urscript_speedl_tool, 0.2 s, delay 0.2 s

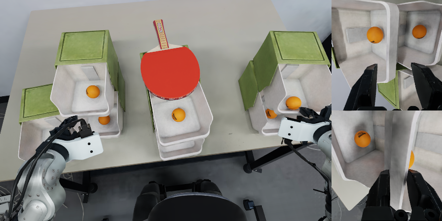R 372 511 239, 8 62 78, -1 -78 62, 19. L -222 480 190, 2 60 80, 8 80 -60, 40. Camera 694, 0 90 44, 100 0 0

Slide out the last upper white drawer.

speedl(in_tool([-0.004, 0.010, 0.019, -0.01, 0.06, -0.08]), a=5) # right
rq_move(235) # right
speedl(in_tool([0.000, 0.000, 0.000, 0.00, 0.00, 0.00]), a=5) # left
rq_move(136) # left
